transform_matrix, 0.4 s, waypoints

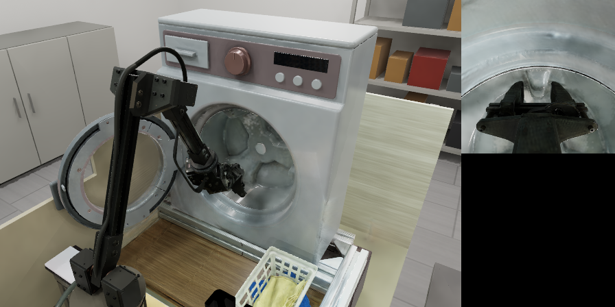R 391 62 141, 81 34 -47, 0 82 58, 37. Camera -186 -326 599, 72 49 -50, 56 -83 0
matrix: -0.580 0.000 0.814 0.391 0.470 0.817 0.335 0.062 -0.665 0.577 -0.474 0.141; gripper: 0.037

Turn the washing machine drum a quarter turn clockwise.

matrix: -0.590 -0.006 0.807 0.390 0.461 0.818 0.343 0.065 -0.663 0.575 -0.480 0.141; gripper: 0.034
